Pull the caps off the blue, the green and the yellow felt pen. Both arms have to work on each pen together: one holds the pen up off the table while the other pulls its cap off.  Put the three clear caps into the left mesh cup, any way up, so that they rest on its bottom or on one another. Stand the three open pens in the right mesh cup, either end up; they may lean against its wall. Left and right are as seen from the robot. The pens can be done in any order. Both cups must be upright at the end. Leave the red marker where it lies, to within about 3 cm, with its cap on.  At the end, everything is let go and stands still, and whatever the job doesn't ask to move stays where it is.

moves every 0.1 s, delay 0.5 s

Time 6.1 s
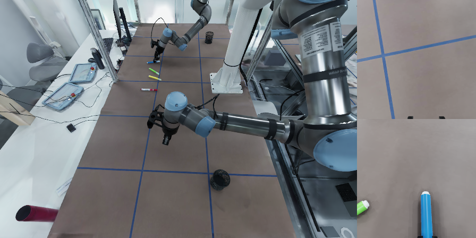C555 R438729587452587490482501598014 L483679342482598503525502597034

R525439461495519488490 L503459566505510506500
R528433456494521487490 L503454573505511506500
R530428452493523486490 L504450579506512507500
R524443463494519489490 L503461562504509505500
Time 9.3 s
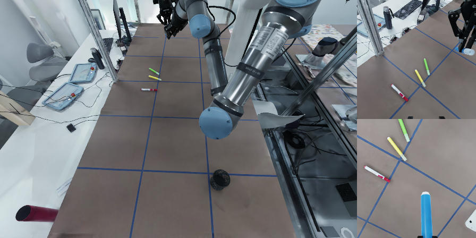C555 R483623514512597477589500546014 L489605460465580549578496563034

hold
hold
hold
L498501522502504503500
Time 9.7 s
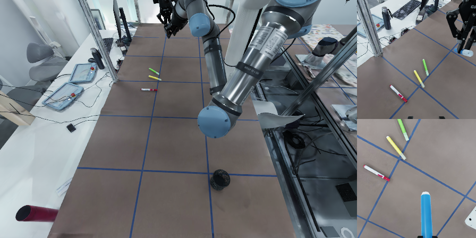C555 R483622514512597477589500545014 L489605461466580549578495562034

L498502573505512507500
L504501626509519512500
L505500616508518510500
L511498615509517510500
L510497579507511506500
L508498551505507504500
L506498529503504502500
L504499515
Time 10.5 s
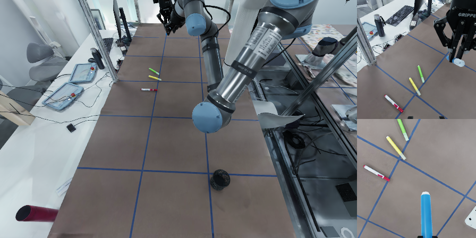C555 R483622514512597477589500545014 L488606479466576555584498554034

L502500507
L501500504
L501500502
hold
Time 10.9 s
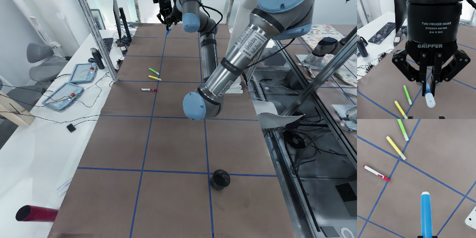C555 R483622514512597477589500545014 L490605497468571562589500546034

hold
hold
hold
L499502501
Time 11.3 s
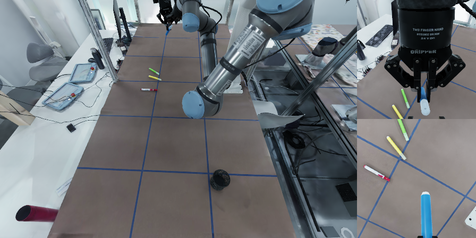C555 R483622514512597477589500545014 L491605499468571563589500545034

L498504503
L496507507
L494510510
L493512513
L492514515
L492515515
L492516515
L493514513
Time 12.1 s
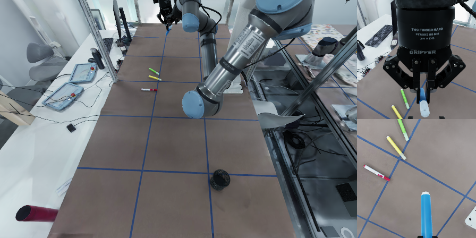C555 R483622514512597477589500545014 L490606500468571563589500545034

L494512512
L496509508500500500466
L498506506500500500466
L499503503500500500466
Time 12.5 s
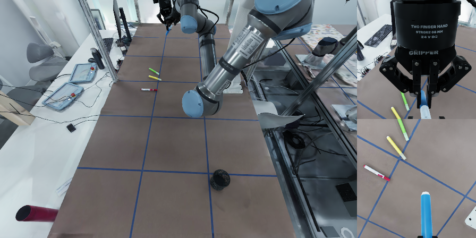C555 R483622514512597477589500545014 L488609503468571563589500545034

L499502502
L499501501500500500476
L499501500500499500486
L499500500500499500486
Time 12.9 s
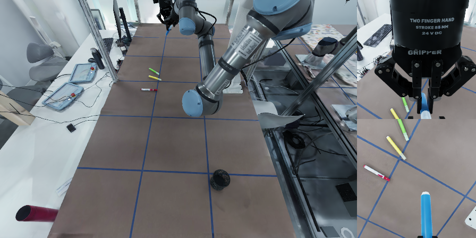C555 R483622514512597477589500545014 L487612506468571563589500545034

L499500500500499500486
L500498498
L501497497
L503492492
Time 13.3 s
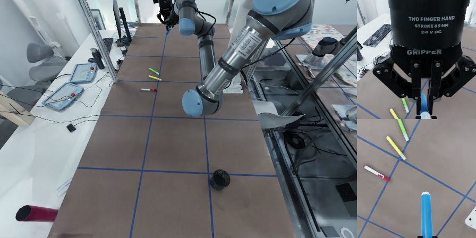C555 R483622514512597477589500545014 L487613506468571563589500545014

L505487488
L509479481
L511473476
L512473476
L511475477
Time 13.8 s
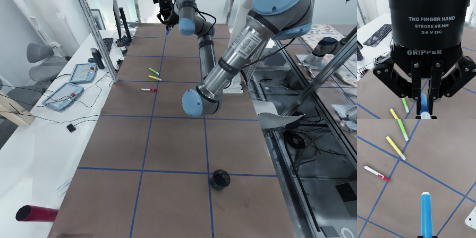C555 R483622514512597477589500545014 L487612506468571563589500545014

L508482483
L505489488
L502494492
L501497495
